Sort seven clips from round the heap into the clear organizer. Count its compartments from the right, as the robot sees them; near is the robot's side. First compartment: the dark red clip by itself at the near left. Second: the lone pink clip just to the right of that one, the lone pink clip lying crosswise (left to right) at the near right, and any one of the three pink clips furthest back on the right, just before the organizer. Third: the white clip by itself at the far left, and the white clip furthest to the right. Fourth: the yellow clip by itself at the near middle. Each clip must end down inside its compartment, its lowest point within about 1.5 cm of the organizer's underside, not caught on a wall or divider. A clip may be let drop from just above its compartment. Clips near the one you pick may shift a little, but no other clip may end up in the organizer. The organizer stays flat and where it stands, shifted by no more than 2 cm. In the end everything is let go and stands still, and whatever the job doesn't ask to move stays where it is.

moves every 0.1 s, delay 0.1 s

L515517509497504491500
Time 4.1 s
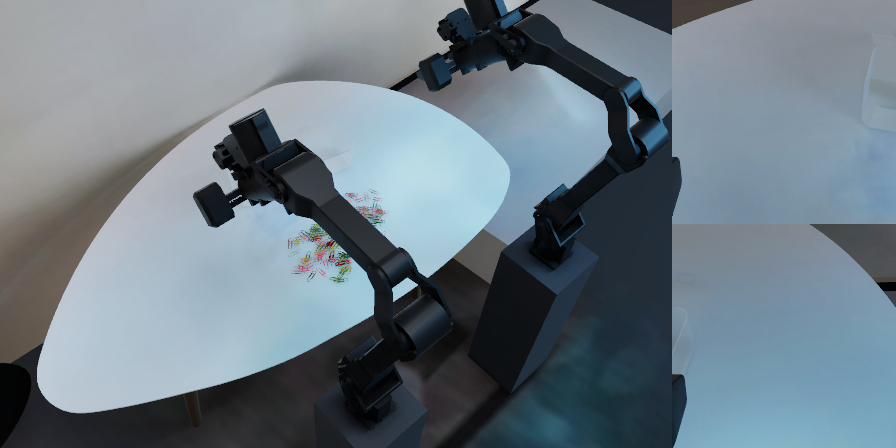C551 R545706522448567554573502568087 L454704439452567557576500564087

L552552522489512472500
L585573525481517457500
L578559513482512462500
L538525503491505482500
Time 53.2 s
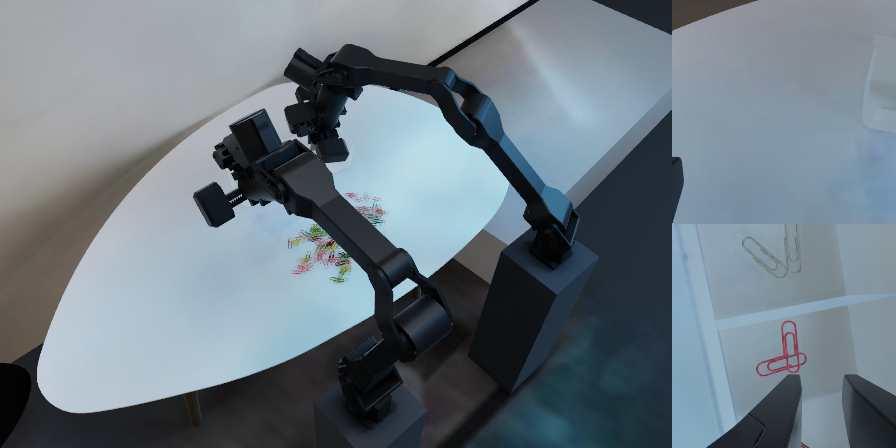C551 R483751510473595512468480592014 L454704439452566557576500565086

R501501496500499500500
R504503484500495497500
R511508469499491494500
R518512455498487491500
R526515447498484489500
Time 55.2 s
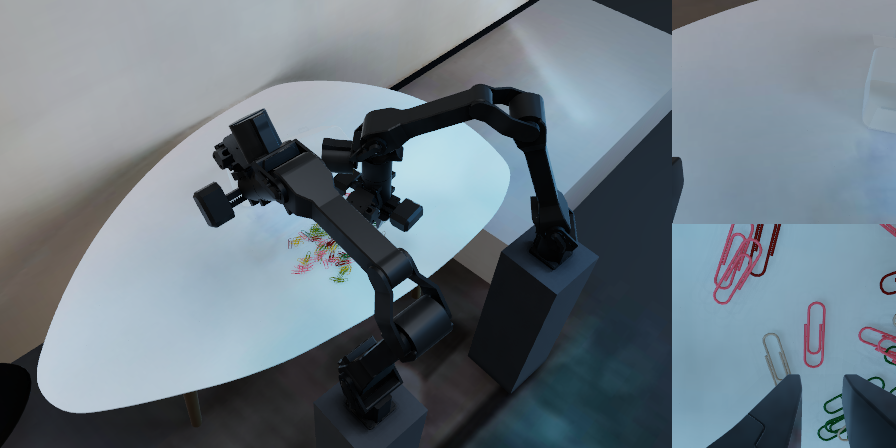C551 R516763464505600499421505562014 L454704439452566557576500565086

R498511497
R498511497
R498511498
R498511497
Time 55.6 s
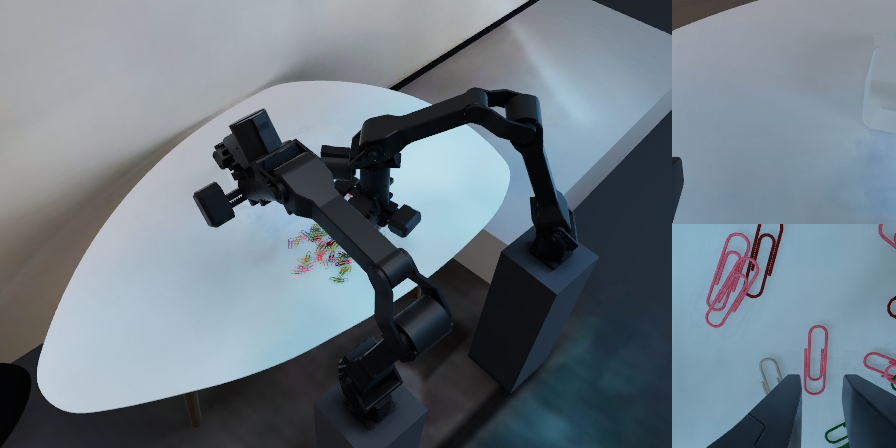C551 R516767463505600499421505561014 L454704439452566557576500565086

R500511498
R501511499
R501507501
R500505501
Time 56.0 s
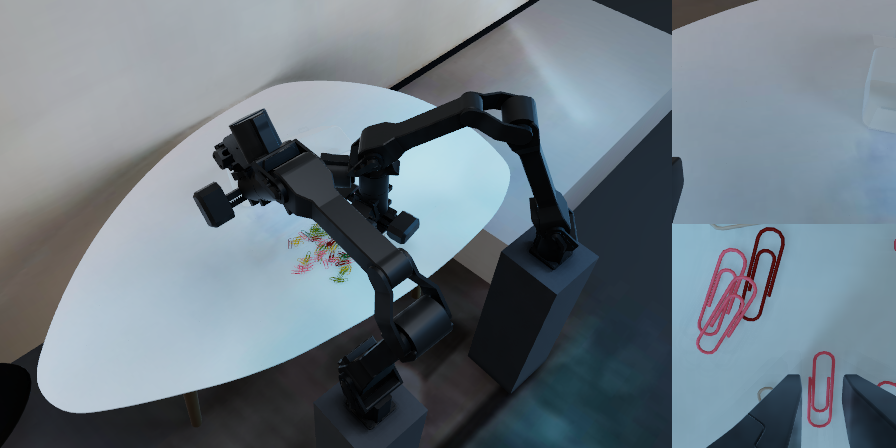C551 R515771463505600499421505561014 L454704439452566557576500565086

R500503500500500500495
R501503500500500500495
R501503500
R502503500
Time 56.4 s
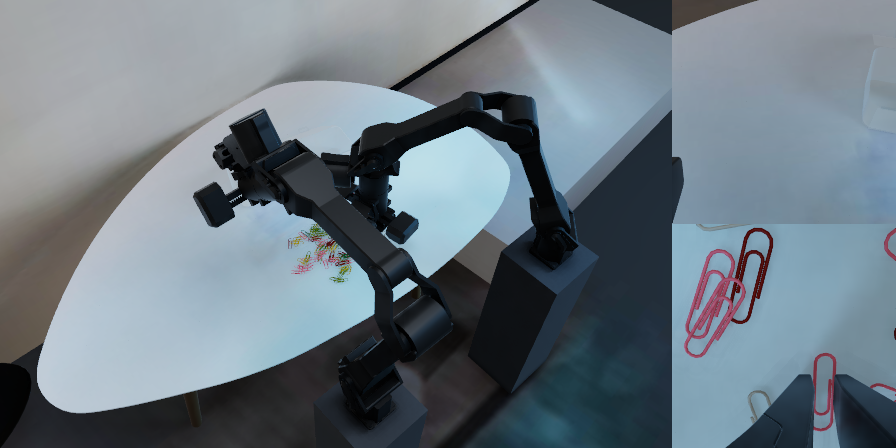C551 R515771463503600499421503561007 L454704439452566557576500565086

R502503500500500499493
R502502500500500499493
R502497499500500499495
R502491500500500499495
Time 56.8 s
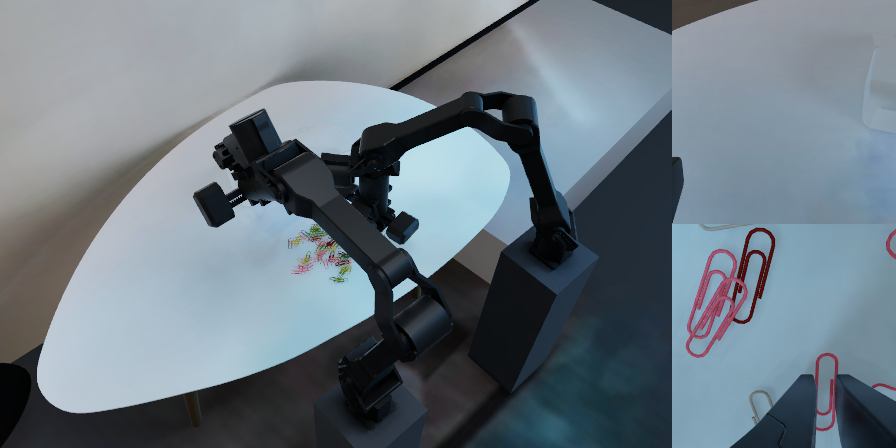C551 R515771463504600499421504561005 L454704439452566557576500565086

R501488500500500499495
R500486500
R500486500
R500486501
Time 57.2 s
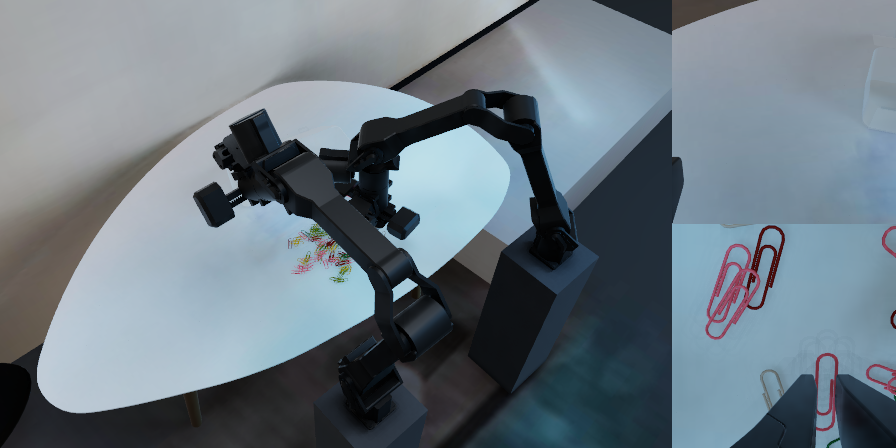C551 R515766463505600499421505561005 L454704439452566557576500565086

R501492501
R500497500
hold
hold
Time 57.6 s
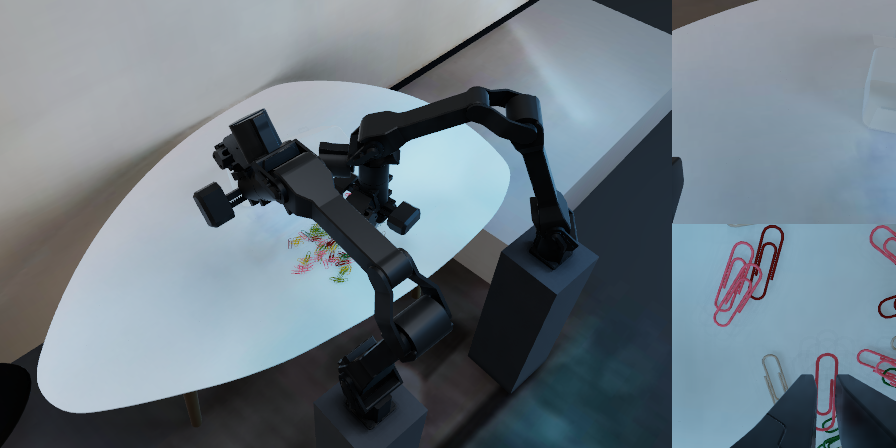C551 R515763463505600499421505561005 L454704439452566557576500565086

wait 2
R494499505500503502495
R479496519501510506495
R461489539501519513495
R449483558502527518495
R446478571502531520495
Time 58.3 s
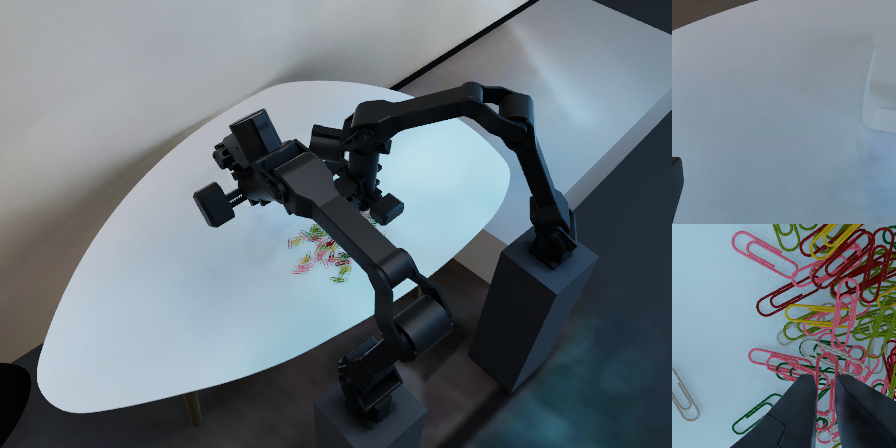C551 R501760476490599501437493577005 L454704439452566557576500565086

R451476578502531520495
R462476577502528520495
R474480565501522516495
R486486542501514510495
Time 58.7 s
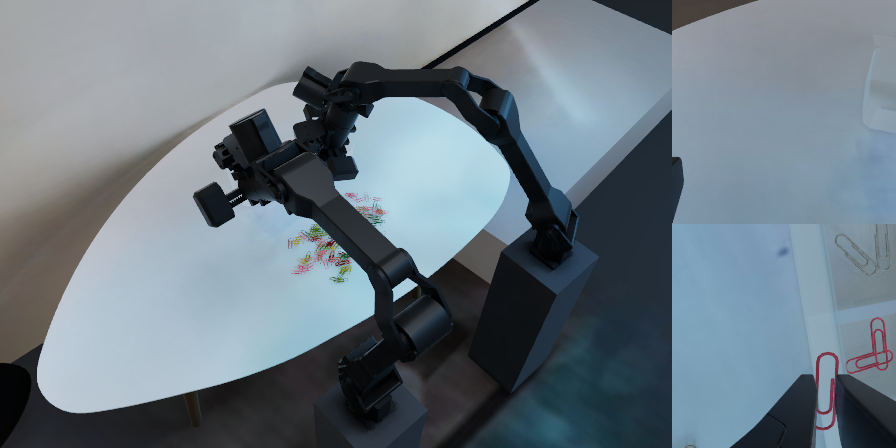C551 R486753503469594511472479594005 L454704439452566557576500565086

R495494517500506504495
R499500503
hold
hold
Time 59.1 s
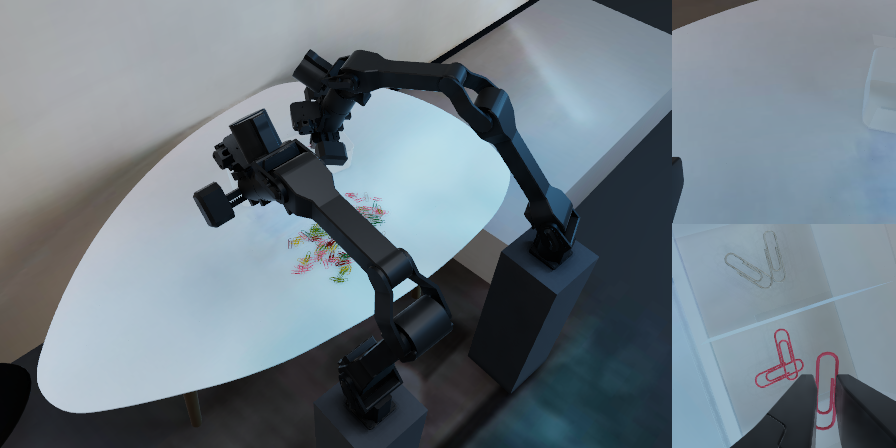C551 R483751510465592515481478596005 L454704439452566557576500565086

hold
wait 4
R500499499500500500514
R500498500500500500508
R500493500500500500540
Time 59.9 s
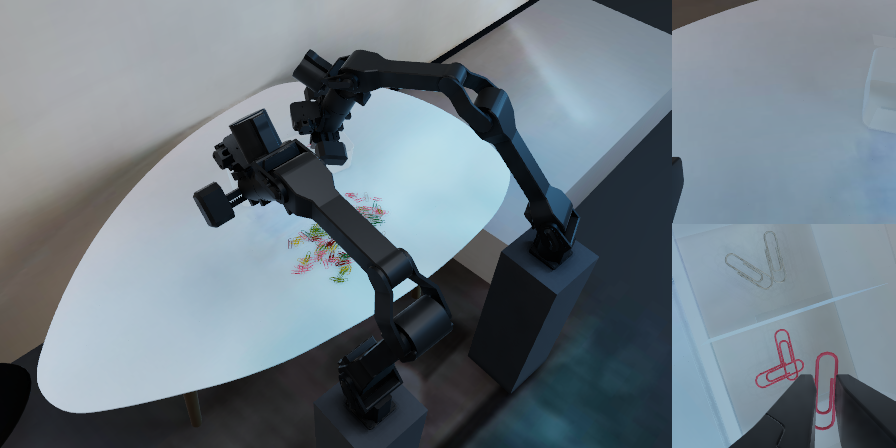C551 R483751510465593515481478596019 L454704439452566557576500565086

R500487500501500500540
R500485500500500500540
R500485500500500500539
R500490500500500500520
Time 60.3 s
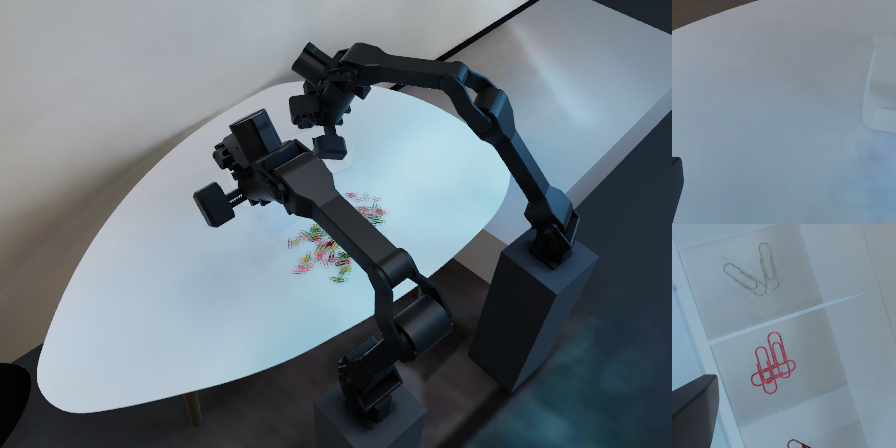C551 R483745510465592515481478596076 L454704439452566557576500565086

R500497501500500500510
hold
hold
hold
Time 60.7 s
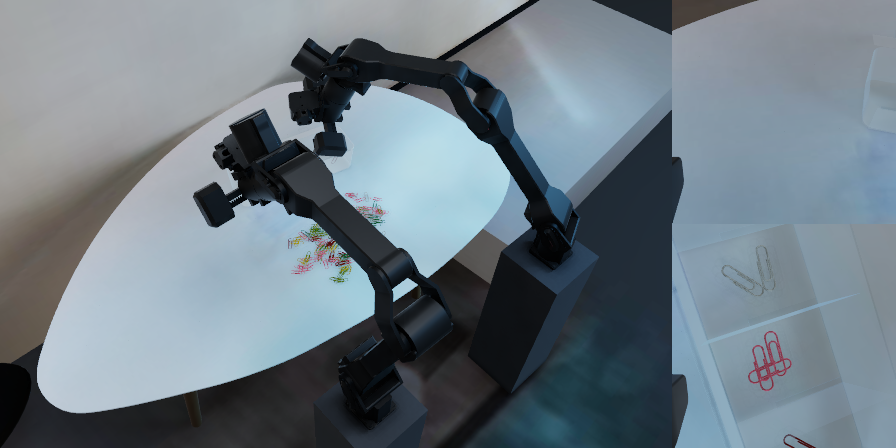C551 R483745510465593515481478596086 L454704439452566557576500565086

hold
R503497501500501501500
R509488506500505503500
R519478512499510505500
R529470517498515508500
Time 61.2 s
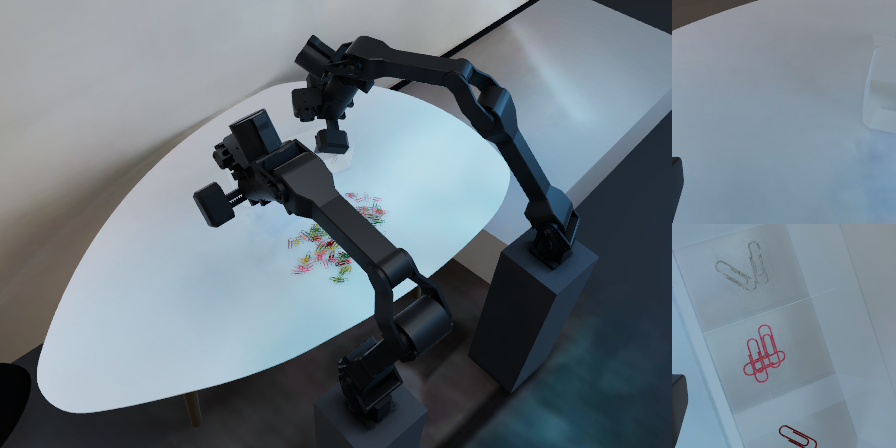C551 R485742512463592516485477596086 L454704439452566557576500565086

R538463519498519510500
R547460518498521512500
R554459516498523514500
R559462514498524515500
